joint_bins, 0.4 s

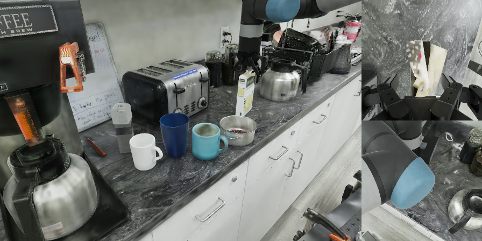R joints -192 -73 93 -109 -90 58, 608 11 148, 0 0 -100, -94 -35 0, 72. Camera 37 636 438, 75 -44 -49, -52 -85 -3

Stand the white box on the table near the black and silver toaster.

135 116 110 159 128 135 217
